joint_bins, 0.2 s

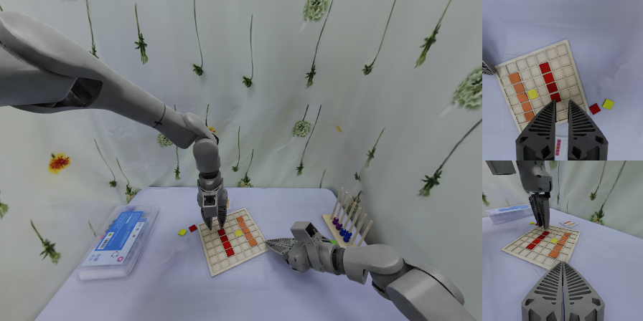R joints -100 -31 -1 -138 9 -43 31, 273 -69 21, 57 60 -57, 73 -69 0, 0. L joints -45 23 143 -92 -2 -27 -43, 339 124 40, 1 0 -100, -10 100 0, 30. Base. Camera -120 25 590, 87 0 -50, 0 -100 -1

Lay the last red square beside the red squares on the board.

128 128 128 128 128 128 128 0 129 133 126 146 200 68 168 67 128 128 128
